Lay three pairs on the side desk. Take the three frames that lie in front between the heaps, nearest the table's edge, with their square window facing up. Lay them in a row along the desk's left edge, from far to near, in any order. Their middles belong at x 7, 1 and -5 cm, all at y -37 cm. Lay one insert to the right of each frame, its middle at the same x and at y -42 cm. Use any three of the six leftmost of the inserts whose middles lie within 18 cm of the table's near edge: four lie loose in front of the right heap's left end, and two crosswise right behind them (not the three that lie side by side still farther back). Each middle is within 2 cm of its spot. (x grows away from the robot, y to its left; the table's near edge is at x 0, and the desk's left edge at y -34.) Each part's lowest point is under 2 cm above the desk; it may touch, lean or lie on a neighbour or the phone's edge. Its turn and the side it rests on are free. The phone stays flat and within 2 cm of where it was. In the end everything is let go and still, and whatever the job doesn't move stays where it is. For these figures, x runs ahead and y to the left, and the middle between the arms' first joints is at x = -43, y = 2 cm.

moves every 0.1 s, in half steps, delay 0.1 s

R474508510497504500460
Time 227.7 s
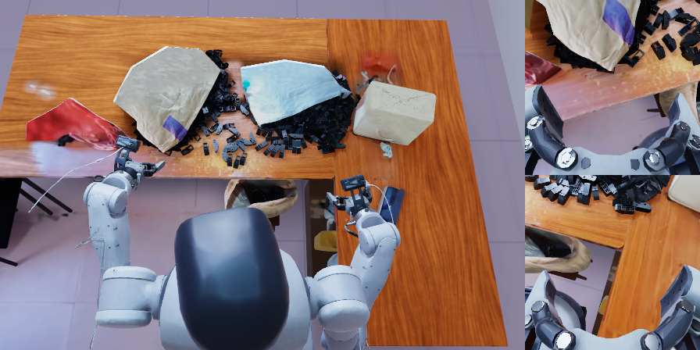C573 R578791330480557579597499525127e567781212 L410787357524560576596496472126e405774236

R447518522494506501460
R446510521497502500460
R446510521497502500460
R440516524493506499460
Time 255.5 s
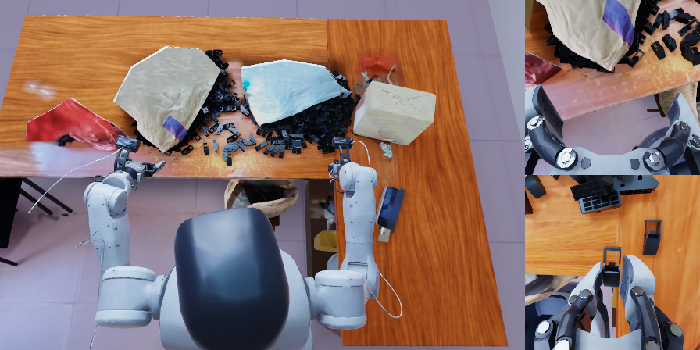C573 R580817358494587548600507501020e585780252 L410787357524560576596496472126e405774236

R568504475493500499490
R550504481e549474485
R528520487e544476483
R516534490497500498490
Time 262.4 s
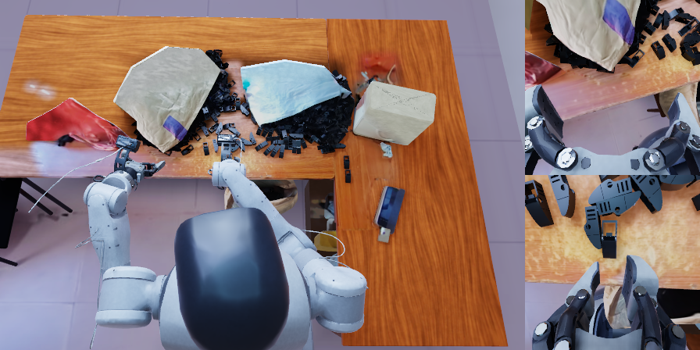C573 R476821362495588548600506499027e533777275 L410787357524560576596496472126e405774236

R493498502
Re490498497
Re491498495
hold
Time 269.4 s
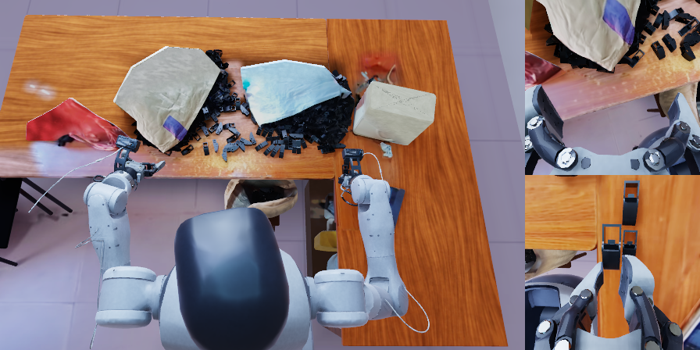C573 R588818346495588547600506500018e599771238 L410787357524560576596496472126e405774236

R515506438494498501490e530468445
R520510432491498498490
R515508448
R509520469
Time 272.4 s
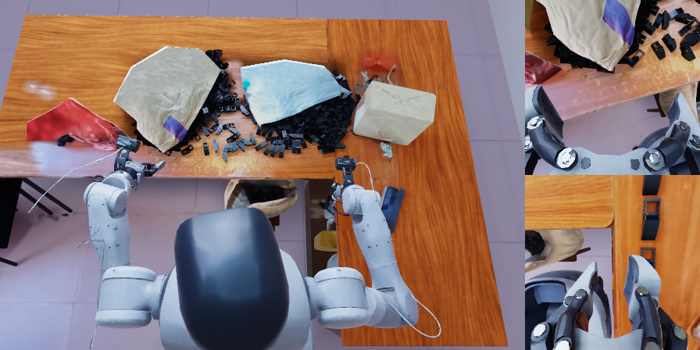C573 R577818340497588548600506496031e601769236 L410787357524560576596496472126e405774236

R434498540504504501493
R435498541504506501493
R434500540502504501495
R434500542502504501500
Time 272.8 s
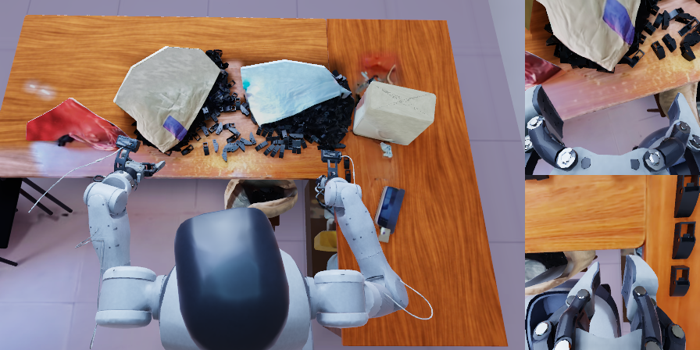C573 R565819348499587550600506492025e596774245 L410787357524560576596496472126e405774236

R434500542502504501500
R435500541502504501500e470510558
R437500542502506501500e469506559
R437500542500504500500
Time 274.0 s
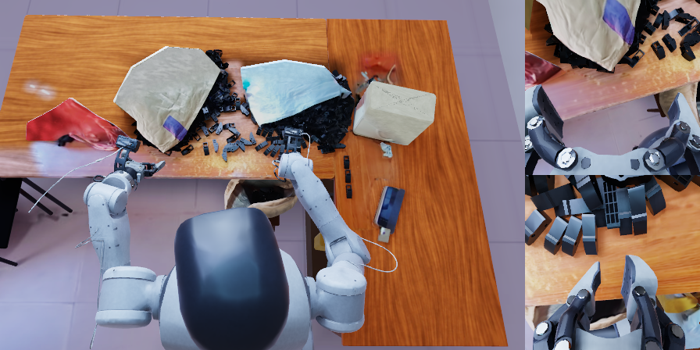C573 R533820369502588548598506484024e573778273 L410787357524560576596496472126e405774236

R480500515500502500500e470504512
R485500513e471504508
R484502508
R489500507
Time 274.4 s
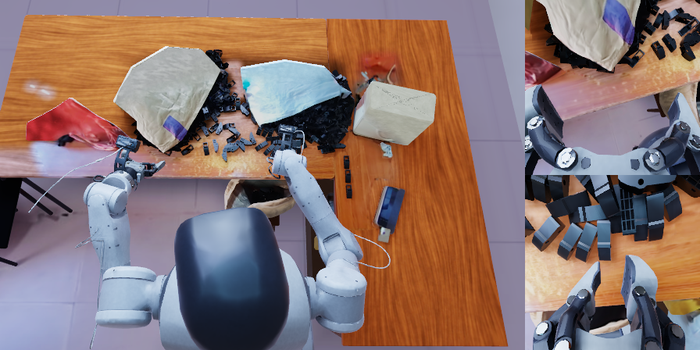C573 R529821371503588548598506483024e569778275 L410787357524560576596496472126e405774236

R491498508
R491500508
R491500508
R492498507500500500500
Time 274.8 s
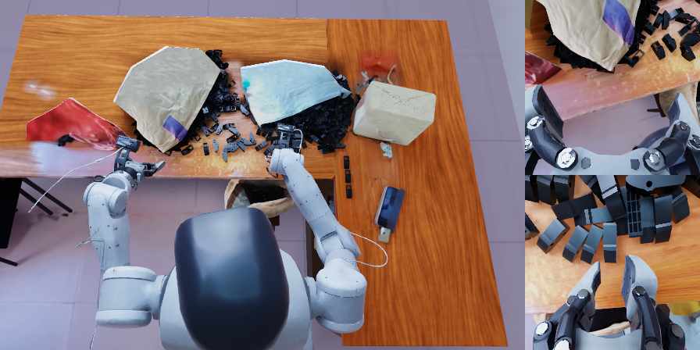C573 R527821372503588548598506483024e567778276 L410787357524560576596496472126e405774236

R495498503
Re489502501
hold
hold
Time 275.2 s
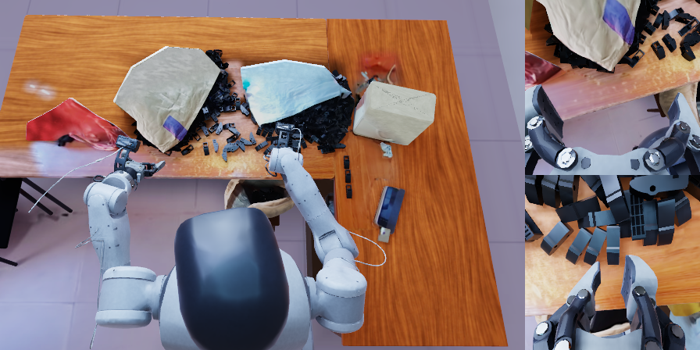C573 R527820373503588548598506483024e566778276 L410787357524560576596496472126e405774236

hold
hold
R501514508494496501500
R503528515492490501500
R505526516494496501500
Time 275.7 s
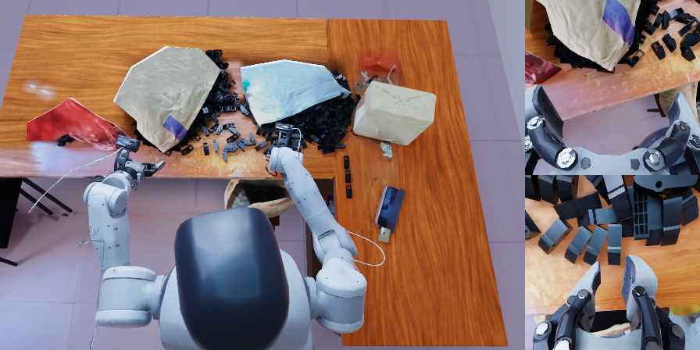C573 R527824374500589545599506487024e565778277 L410787357524560576596496472126e405774236

R504520511
R498516506
R498516503
R497512500
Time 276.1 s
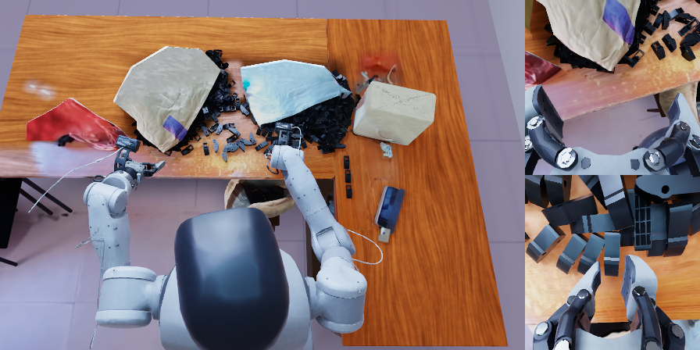C573 R527827375501590544599506486024e563778278 L410787357524560576596496472126e405774236

R498510499
R499504502502500501476
R499502502502500501476
R500500500500500500487
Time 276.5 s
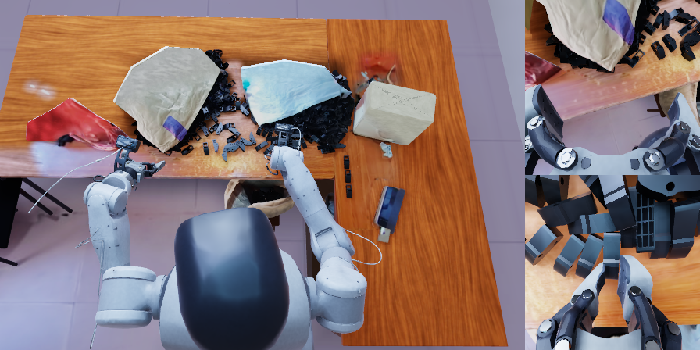C573 R527829375501589545599506486014e563778278 L410787357524560576596496472126e405774236

R498498499500498500487
R498486496500498500487
R498472493
R499452489
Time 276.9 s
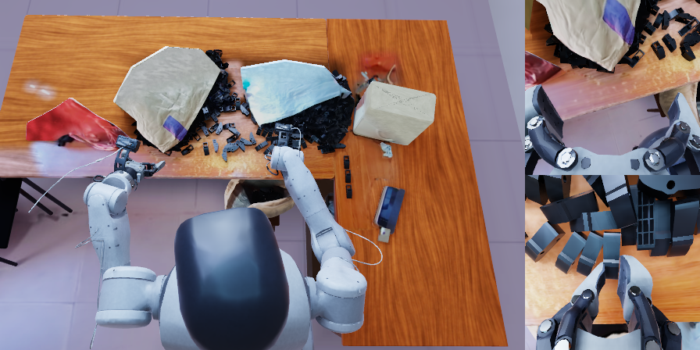C573 R527826374500590544599506487014e564778278 L410787357524560576596496472126e405774236

R497434488
R498454496
R498482503
hold
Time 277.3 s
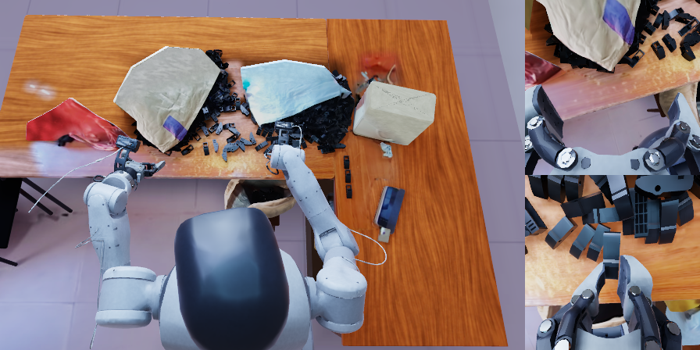C573 R526818372500590544599507487014e567777277 L410787357524560576596496472126e405774236

hold
R531498493506500499490
R559496486508500499490
R548500487
R544498489506498499490
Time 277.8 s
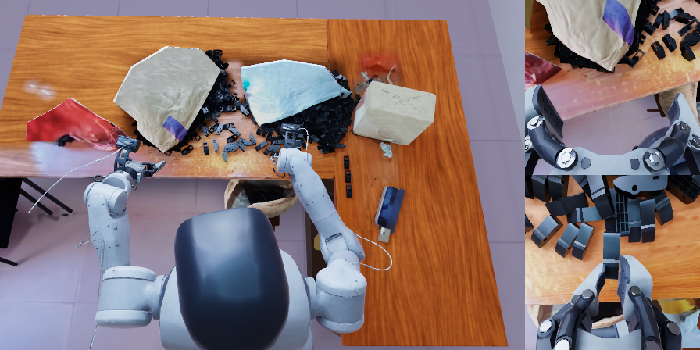C573 R534818370501588547599506487014e573778273 L410787357524560576596496472126e405774236

R557496486508496499490
R575498485510498497490
R572500485508498499490
R574500487506498499490
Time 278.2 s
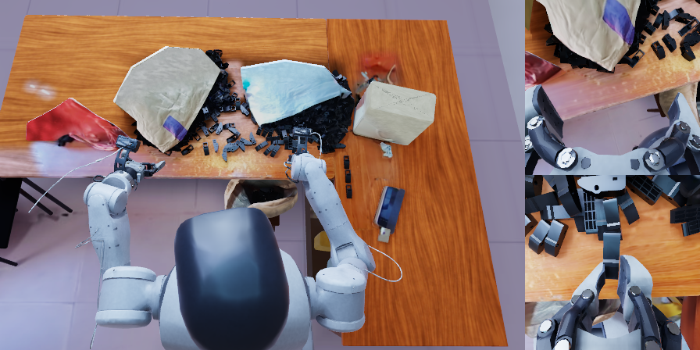C573 R546818368500585553599506490014e581778266 L410787357524560576596496472126e405774236

R575498488506498499490e554484463
R576498491503496500490e552482469
R576500491
R576498493503498500490
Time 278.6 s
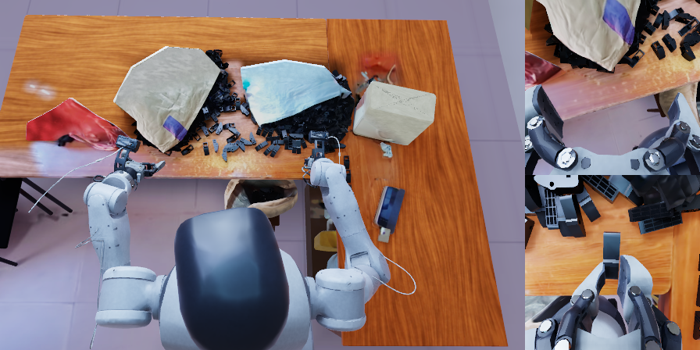C573 R561818365498584554600506493014e590776259 L410787357524560576596496472126e405774236

R575500495500496500490
R578500495497496500490
R578500498496496499490
R580500499496498499490
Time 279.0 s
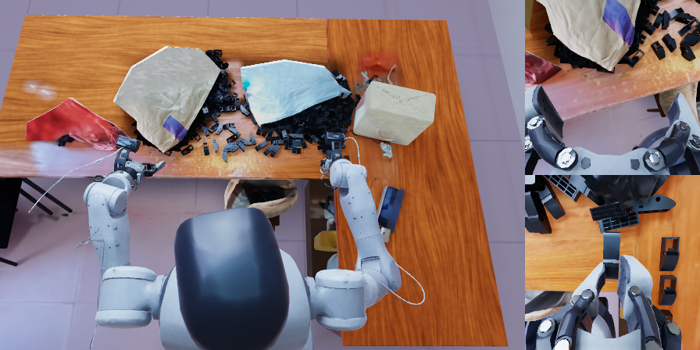C573 R576818364496585553600507498014e596772256 L410787357524560576596496472126e405774236

R578500500493498499490
R578500500493498499490
R577502502493498499490
R573504501490498500490
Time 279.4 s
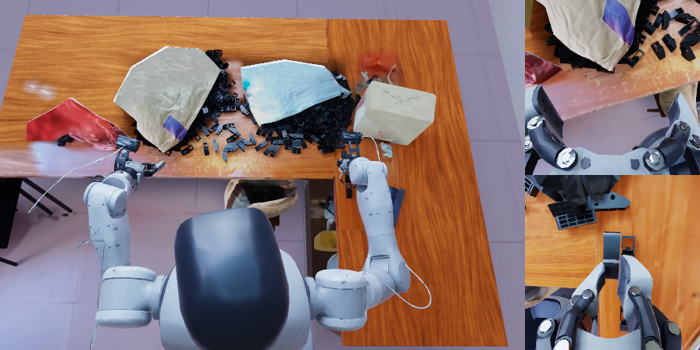C573 R591819364494588548600506500014e601768257 L410787357524560576596496472126e405774236

R564504502492498501490
R548502504
R526516503
R512524501
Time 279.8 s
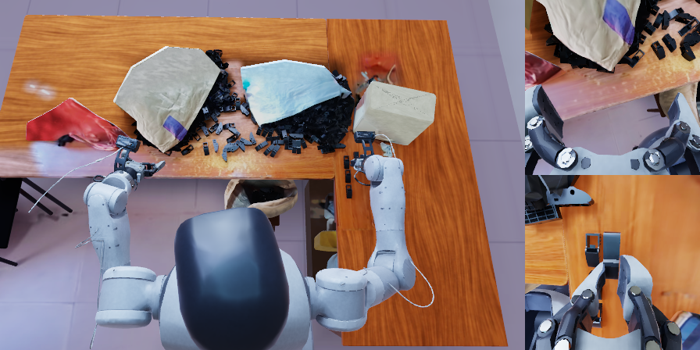C573 R601821364494589545600507501014e602766259 L410787357524560576596496472126e405774236

R507526501
R506524499
R503518500
R502514501e503496502
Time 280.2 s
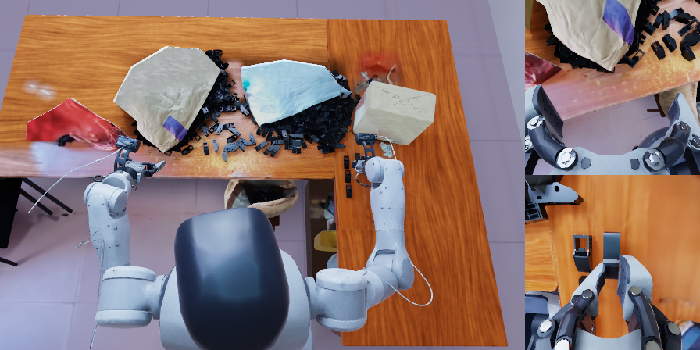C573 R602825364494589545600507500014e602766259 L410787357524560576596496472126e405774236

R502512501
R503510500
R502508501
R502510501
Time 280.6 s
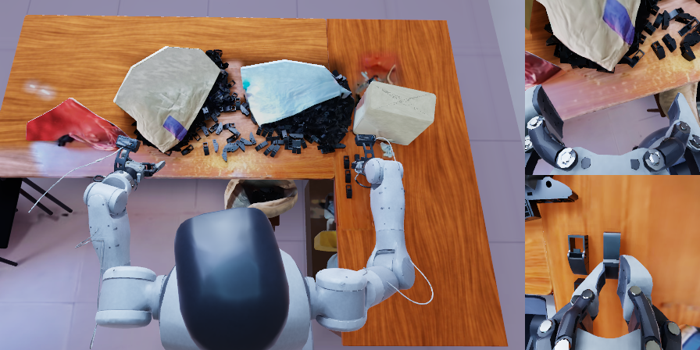C573 R602827364494589545600507500014e602766259 L410787357524560576596496472126e405774236

R502508501
R499504502498500499514
R499500502498500499511
R499500502500500500508
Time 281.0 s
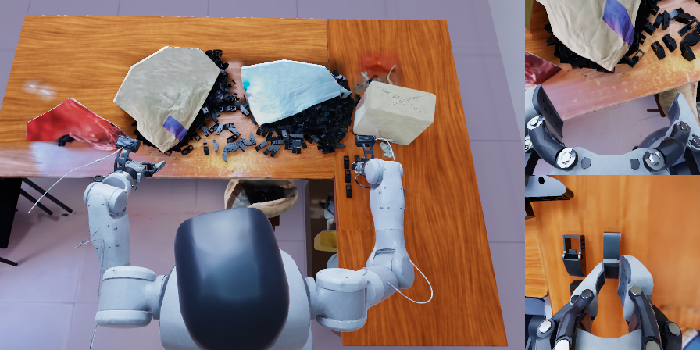C573 R602829364494590544600506501023e602766259 L410787357524560576596496472126e405774236

hold
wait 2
R499478502
R499458502
R492446504
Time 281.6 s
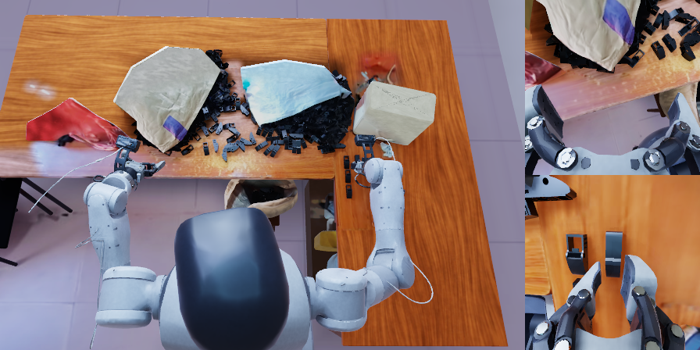C573 R602825364494590544600506500024e602766259 L410787357524560576596496472126e405774236

R481446505
R455466508504504501500
R436484511506508499500
R423500508504508501500
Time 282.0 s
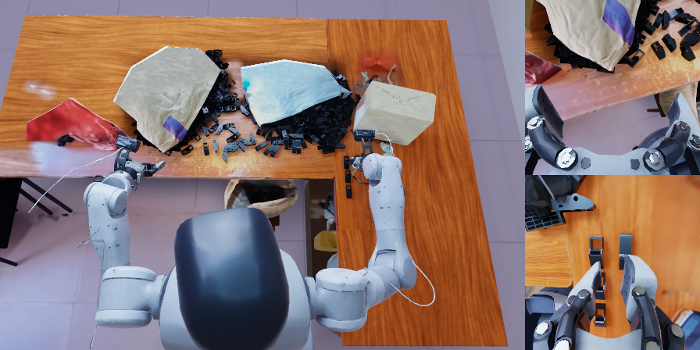C573 R595818365497589546600506496024e602766259 L410787357524560576596496472126e405774236

R446502504
R450500502503506500500
R439500506504514498500
R417502506504512501500
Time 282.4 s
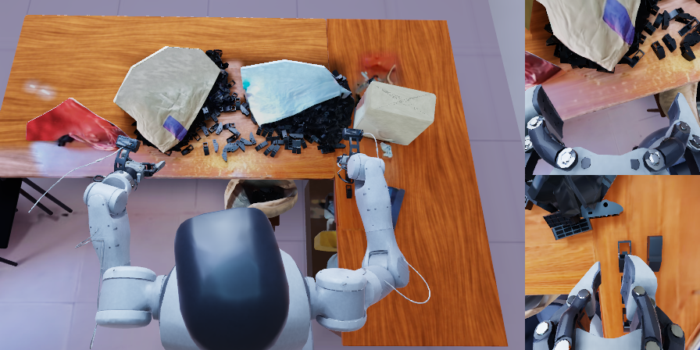C573 R584818367501588548599506489024e598769260 L410787357524560576596496472126e405774236

R442500503502506501500e487506510
R445498505502508501500e489504514
R440496509503514500500
R417498509504512501500
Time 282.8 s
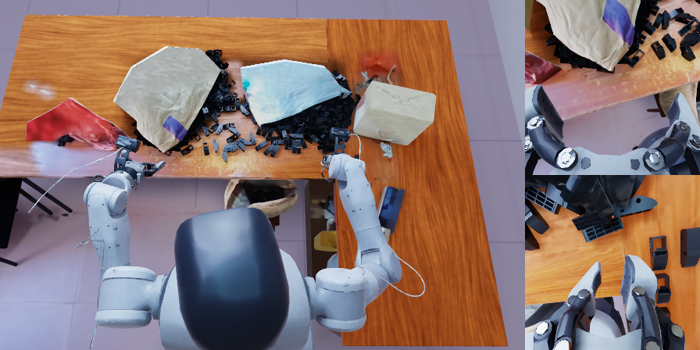C573 R572819367505587549598506480024e594772262 L410787357524560576596496472126e405774236

R442498506503508500500
R442500506500508500500
R435498508500514500500
R418500507500514503500
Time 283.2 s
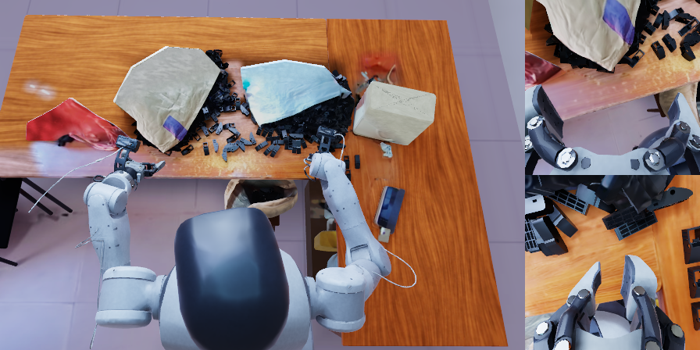C573 R559819369510586550596506471024e587775267 L410787357524560576596496472126e405774236

R445500505502510501500
R445500505500510500500
R437502506499514502500e434518522
R420502508499512502500e417520522
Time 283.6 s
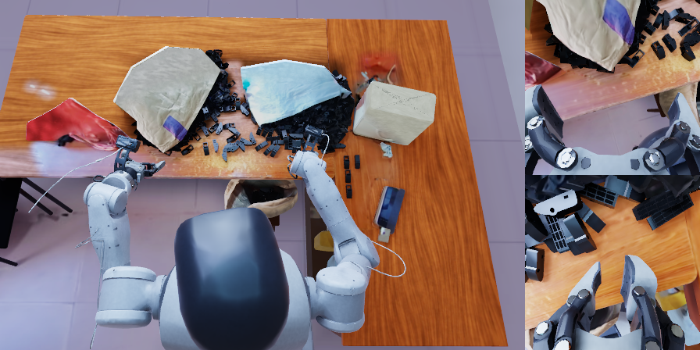C573 R547819370515586549592505462024e578777271 L410787357524560576596496472126e405774236

R444502504498510503500
R445502505498508503500
R438502508499512502500e419510513
R427504506499510502500e397512506
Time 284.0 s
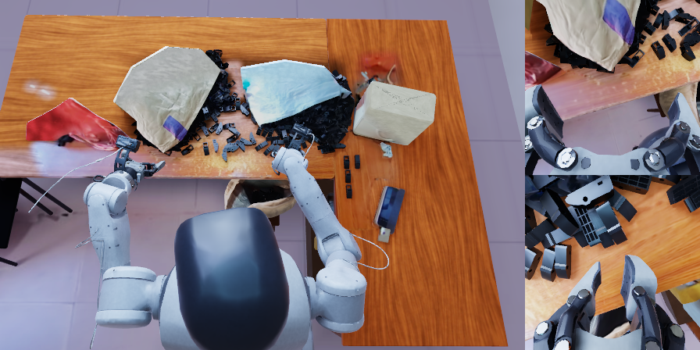C573 R536819372519586547589505455024e564779275 L410787357524560576596496472126e405774236

R442508500496508505500
R457508500495506503500
R466502504497506500500e442498500
R466500504e441500494
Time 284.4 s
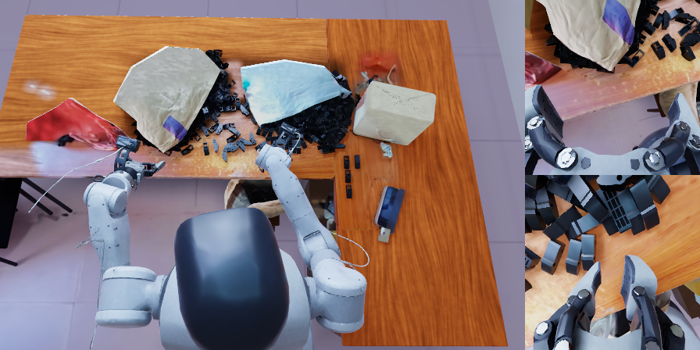C573 R526819373521587545587505450024e551780276 L410787357524560576596496472126e405774236

R470506499
R480506500499504502500
R484502500
R488498503e453498489
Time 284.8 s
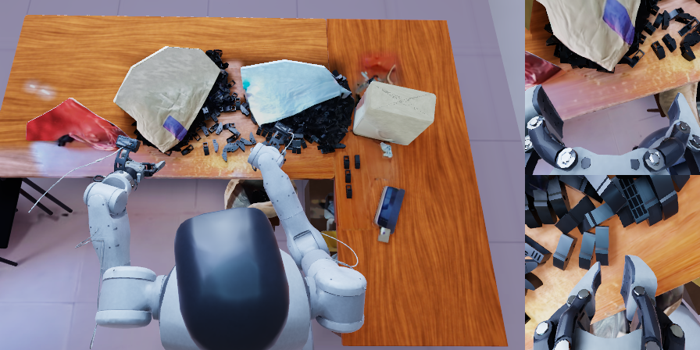C573 R521821372520588543585506448024e542779275 L410787357524560576596496472126e405774236

R488498503e444498484
R485508496496502505500
R491506498
R490502503e463494492
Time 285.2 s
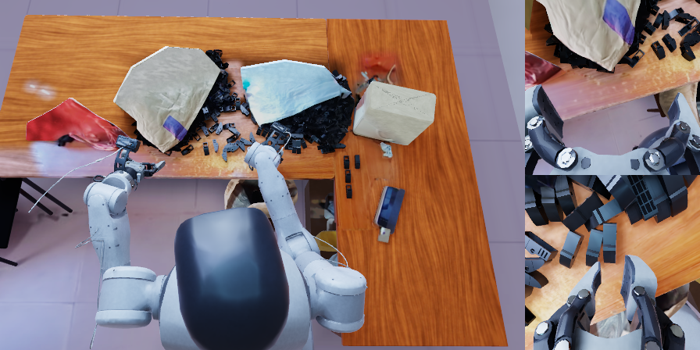C573 R519821373520588543585506448024e535779273 L410787357524560576596496472126e405774236

R493498502e456492488
R494504495
R501504498
hold
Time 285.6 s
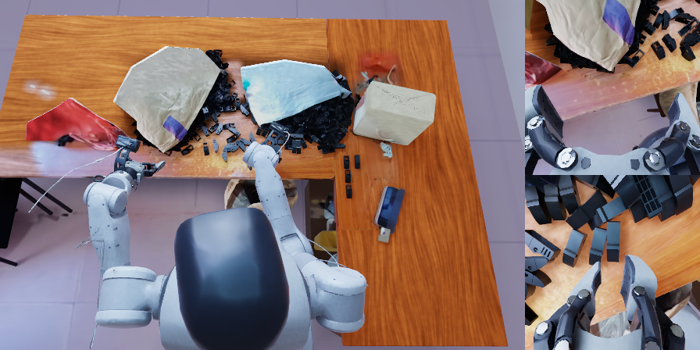C573 R518821373520588543585506448024e531778273 L410787357524560576596496472126e405774236

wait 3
R506512505498500503500
R511526509493498505500
R511524509
R507514508e488494503
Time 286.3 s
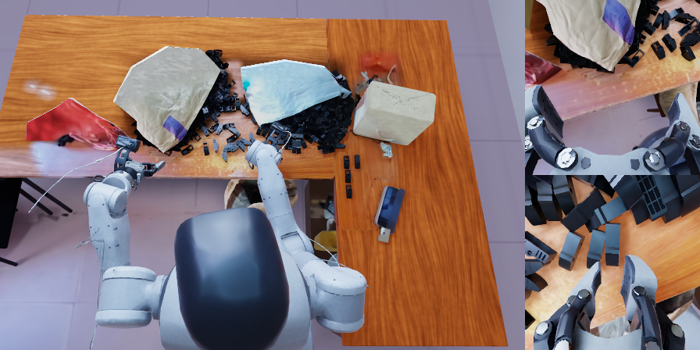C573 R519824374518590541586506449024e531777273 L410787357524560576596496472126e405774236

R503512502e484496498
R501516498
R507522495
R505524494
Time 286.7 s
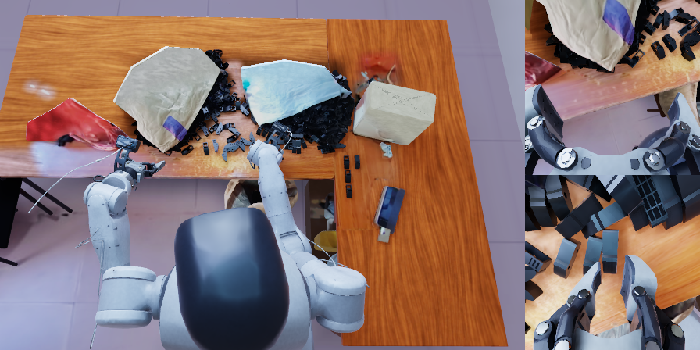C573 R519827375518589541586507449024e530777273 L410787357524560576596496472126e405774236

R504516495500500500477
R502506497498500499477
R502502497498500499488
R501500498500500500488
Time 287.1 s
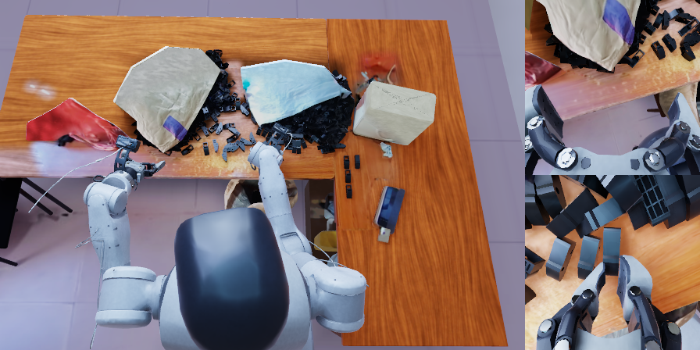C573 R520829375518589541586506449013e530777273 L410787357524560576596496472126e405774236

R499488494500500500488
R497474490
R493452489
R491438488
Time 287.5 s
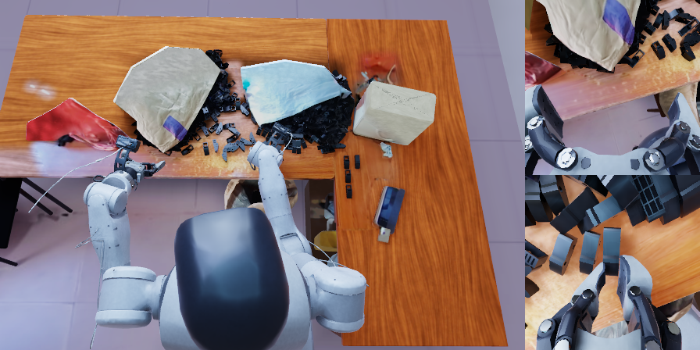C573 R519823373518590540586506449013e529777272 L410787357524560576596496472126e405774236

R495458493
R496486499e487496495
Re487496495
R498502496
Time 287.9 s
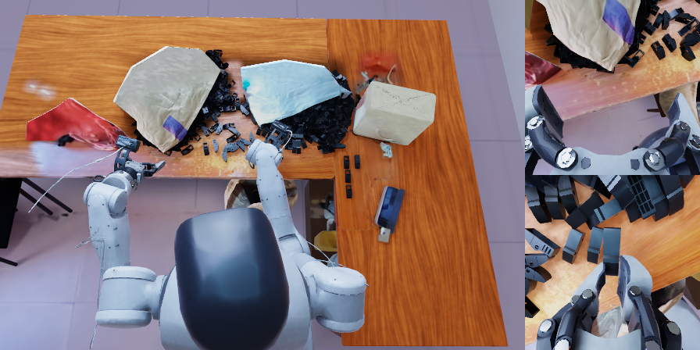C573 R518818372518589541586506449013e528777272 L410787357524560576596496472126e405774236

R501502498
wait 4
R531500493503496500490
R559498486505494497490
R554502486505498497490
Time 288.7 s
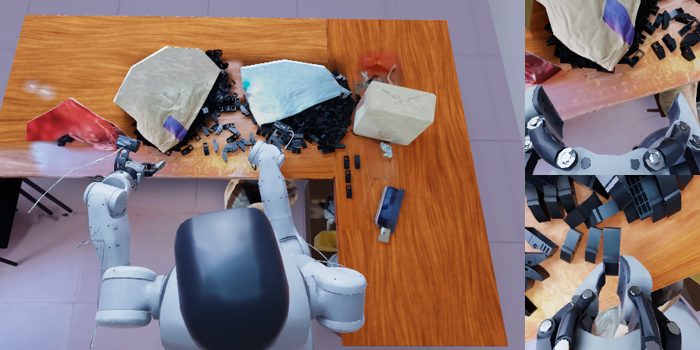C573 R524818371518588543587506451013e530779269 L410787357524560576596496472126e405774236

R547502486504494498490
R559500486505490497490
R576500483507492495490
R547500489504494498490
